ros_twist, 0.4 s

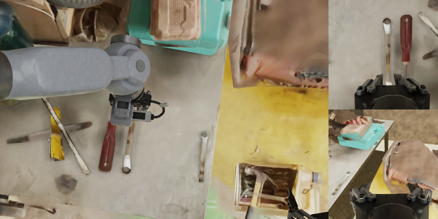R 303 -332 148, 79 20 -58, 25 -97 0, 90. L 450 75 59, -1 1 -100, 1 100 1, 27. Camera 175 -32 1165, 25 3 -97, 11 -99 0

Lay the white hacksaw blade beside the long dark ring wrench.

right_twist: {linear: {x: 0.000, y: 0.000, z: 0.000}, angular: {x: 0.00, y: 0.00, z: 0.00}}
right_gripper: {position: 0.090}
left_twist: {linear: {x: 0.004, y: 0.000, z: 0.107}, angular: {x: 0.00, y: 0.00, z: 0.00}}
left_gripper: {position: 0.027}
